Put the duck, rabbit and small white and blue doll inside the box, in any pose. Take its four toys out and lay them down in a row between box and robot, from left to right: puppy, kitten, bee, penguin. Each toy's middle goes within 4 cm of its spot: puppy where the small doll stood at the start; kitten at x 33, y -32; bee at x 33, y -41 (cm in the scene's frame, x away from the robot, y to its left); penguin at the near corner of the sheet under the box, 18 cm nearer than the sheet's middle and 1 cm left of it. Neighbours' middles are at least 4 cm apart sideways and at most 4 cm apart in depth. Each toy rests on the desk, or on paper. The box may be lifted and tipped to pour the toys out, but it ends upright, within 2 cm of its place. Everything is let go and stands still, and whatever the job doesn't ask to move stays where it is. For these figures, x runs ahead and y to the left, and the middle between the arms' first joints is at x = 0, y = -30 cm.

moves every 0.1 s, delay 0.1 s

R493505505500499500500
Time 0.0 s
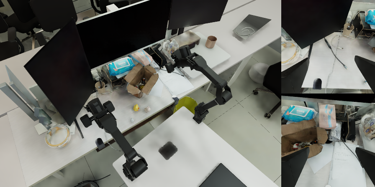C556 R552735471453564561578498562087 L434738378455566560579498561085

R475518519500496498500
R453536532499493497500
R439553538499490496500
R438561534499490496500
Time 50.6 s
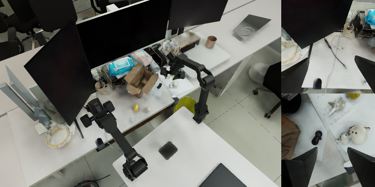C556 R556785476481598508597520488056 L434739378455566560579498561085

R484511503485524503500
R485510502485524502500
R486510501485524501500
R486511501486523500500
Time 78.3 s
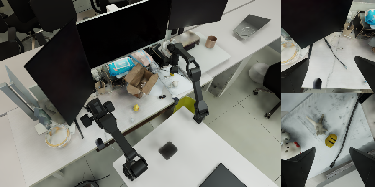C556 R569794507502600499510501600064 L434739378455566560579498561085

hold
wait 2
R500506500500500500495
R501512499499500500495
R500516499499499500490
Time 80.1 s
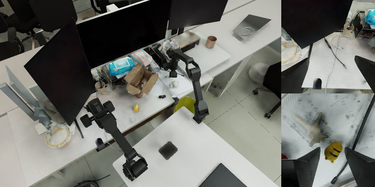C556 R569808506501600499510501600042 L434739378455566560579498561085

R500500500500499500490
R500500500500500500490
R499500500500500500490
R500500501500500500495
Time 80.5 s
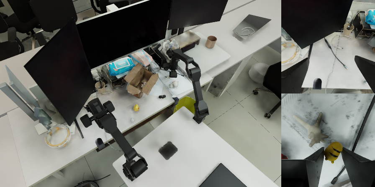C556 R569808506501600499510501600030 L434739378455566560579498561085

R500500500500499500490
R500500500500500500490
R500500500500500500495
R500501500500500500490
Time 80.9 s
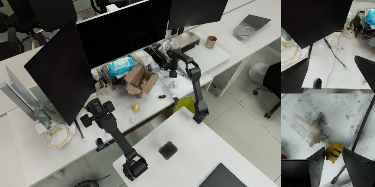C556 R569808506501600499510501600027 L434739378455566560579498561085

R500500500500500500495
R500500500500500500495
R500492498502496500495
R500483497504491501505
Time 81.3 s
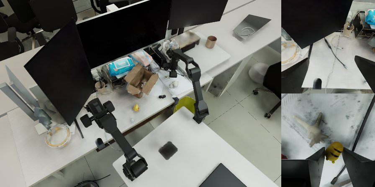C556 R569808506501600499509501600028 L434739378455566560579498561085

R499480496506487501500
R499481495508485501500
R499483492508484501500
R499482492508483501500
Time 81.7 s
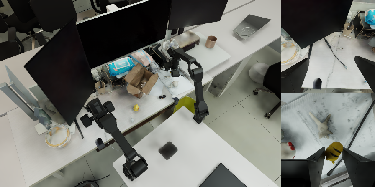C556 R569800504499600507491493599028 L434739378455566560579498561085

R500481490508483501500
R499480488508484501500
R499480485508484500500
R499479484509484499500
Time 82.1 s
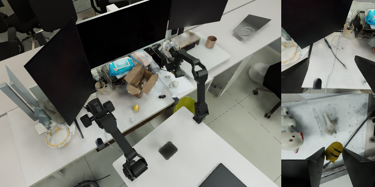C556 R569793500494598517469482593028 L434739378455566560579498561085

R499478482509484499500
R499477481509484499500
R499476478509484499500
R499476477509484499500
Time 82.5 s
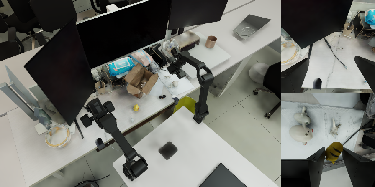C556 R568784492490596527449472581028 L434739378455566560579498561085

R499486486505491499500
R499496496502497500500
hold
hold
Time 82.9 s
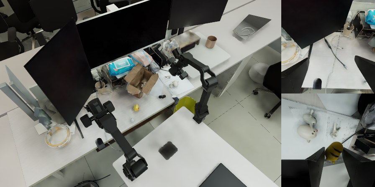C556 R568779488487594532440467573028 L434739378455566560579498561085

hold
hold
R495501497501497500500
R482506489503488499500
R463513477506475498500
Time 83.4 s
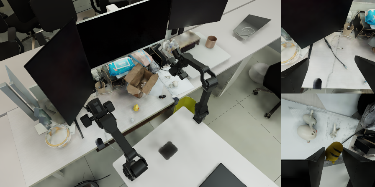C556 R566779487486594533438466571028 L434739378455566560579498561085

R450519464509464497500
R443523450512456498500
R443525438515451498500
R449525429516449499500
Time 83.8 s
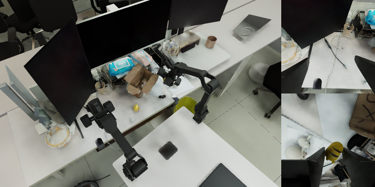C556 R547787471471590534411462525028 L434739378455566560579498561085

R459525426517450500500
R471522428516454501500
R481519436514461501500
R489514450511470502500
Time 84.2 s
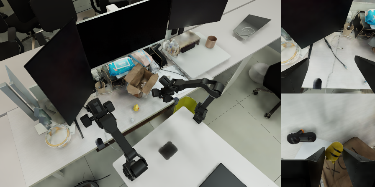C556 R531797440449582525420465450028 L434739378455566560579498561085

R496508470507482501500
R499503488503493501500
R500500498
hold
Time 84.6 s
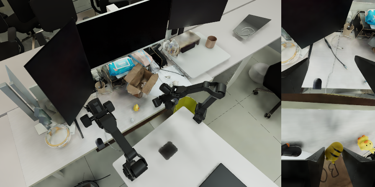C556 R530800432444580521430467436028 L434739378455566560579498561085

hold
hold
R494502501499500496500
R489505502498500493500
R487507503497500492500
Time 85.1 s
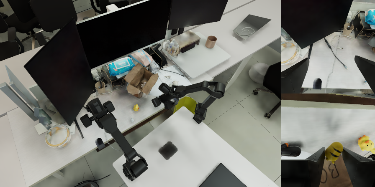C556 R529800433446582520429469437028 L434739378455566560579498561085

R491506503497500493500
R491507502497500492500
R490508502496500490500
R490508502496500490500
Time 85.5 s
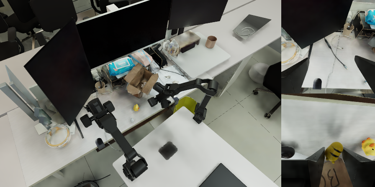C556 R524803434457589516425475438028 L434739378455566560579498561085

R491509502496500489500
R492511501495500486500
R495507501497500491500
R497506501497500493500
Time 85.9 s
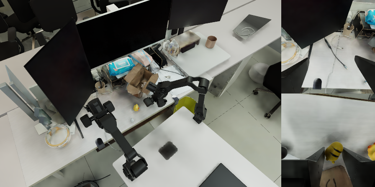C556 R521806435470595511422483439028 L434739378455566560579498561085

R498508500497500493500
R498506500498500495500
R501505499
R500502500500500500520
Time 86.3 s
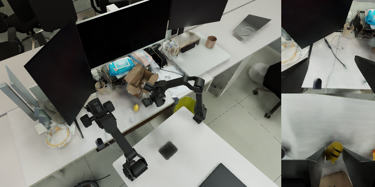C556 R521808435478597508421487440028 L434739378455566560579498561085

R500501500500500500520
R500501499500500500512
hold
hold
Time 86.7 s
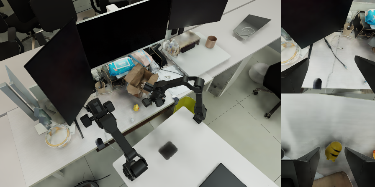C556 R520809435478597508421487440046 L434739378455566560579498561085

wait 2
R503489493501500504500
R506475488503500508500
R510467478504501511500
R512465471504501512500
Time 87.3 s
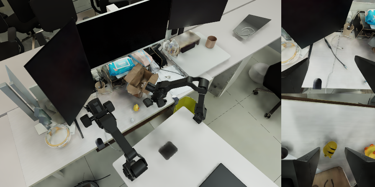C556 R522802431471595511422483440046 L434739378455566560579498561085

R512465466504501511500
R513467465504500510500
R514468464503500508500
R515469464502501508500
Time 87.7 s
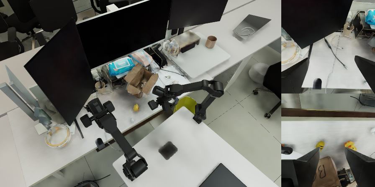C556 R527789418457589516425475439046 L434739378455566560579498561085

R514468463502501507500
R514469463502501507500
R514469462503500507506
R514469462502500507506
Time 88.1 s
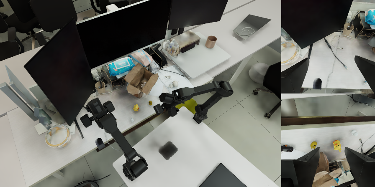C556 R532776403449584520427470438047 L434739378455566560579498561085

R509481478501501504500
R503493493
hold
hold
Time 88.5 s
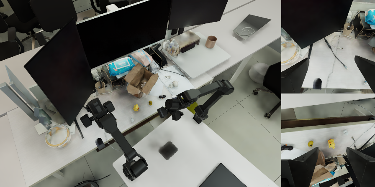C556 R535770395445581522428467439052 L434739378455566560579498561085

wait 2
R498499500499501500500
R497499500497504500500
R495498499495506500500
R494498498494508501500
R492498498493510501500
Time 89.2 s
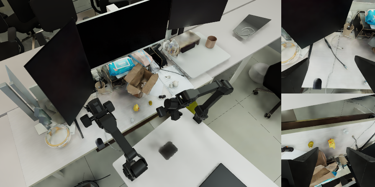C556 R534770395446581522425465444052 L434739378455566560579498561085

R491498498492512501500
R489497497491514501500
R488498497490516500500
R487498498489518501500
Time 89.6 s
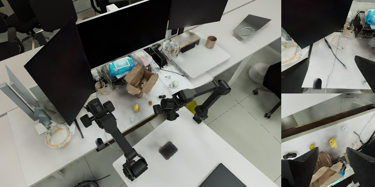C556 R530769394449583522417459462052 L434739378455566560579498561085

R486499498488519501500
R484499497487520501500
R484499498487521501500
R483500498487522501500
